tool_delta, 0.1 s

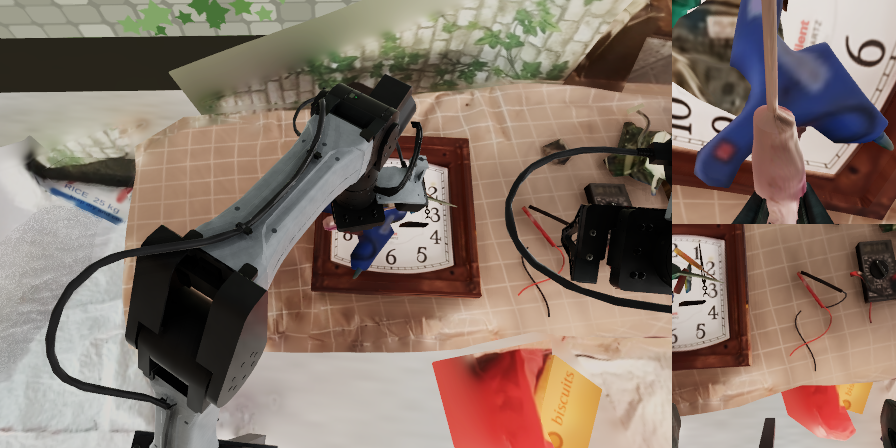R 281 395 150, 5 88 48, 100 -1 -9, 98. L 27 603 269, 3 100 2, 17 2 -99, 15. Camera 702, 0 92 39, 100 0 0

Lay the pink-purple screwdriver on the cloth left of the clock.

L475497480496499485485
